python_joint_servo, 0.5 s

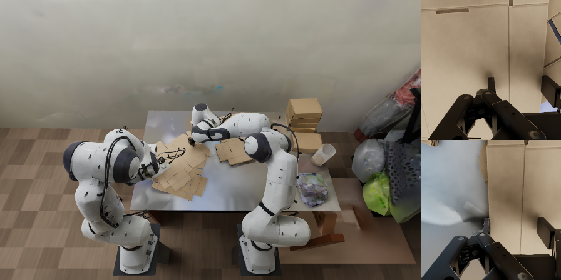R joints -6 53 39 -95 -35 133 6, 580 28 12, -7 9 -99, -63 77 11, 61. L joints -9 12 -3 -159 -35 174 -17, 381 261 14, 6 -8 -100, -62 78 -10, 60. Camera -142 -31 1247, 52 -2 -86, 0 -100 2
right.servo_j([-0.104, 0.924, 0.683, -1.660, -0.606, 2.328, 0.098])
right.gripper.move(0.061)
left.servo_j([-0.149, 0.204, -0.051, -2.771, -0.612, 3.037, -0.295])
left.gripper.move(0.060)

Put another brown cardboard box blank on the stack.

right.servo_j([-0.126, 0.894, 0.698, -1.668, -0.583, 2.307, 0.080])
right.gripper.move(0.060)
left.servo_j([-0.166, 0.134, 0.003, -2.797, -0.539, 2.998, -0.331])
